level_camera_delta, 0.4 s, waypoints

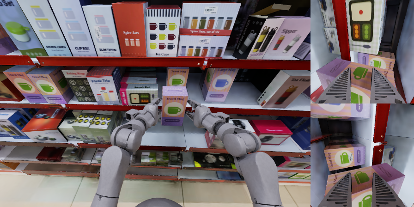R 179 475 515, -29 35 89, -1 93 -37, 60. L 22 469 523, 35 35 87, 1 -93 36, 59. Camera 585, 0 66 75, 100 0 0

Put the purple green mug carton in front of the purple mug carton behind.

R498471501501498502499 L517476498501502499501
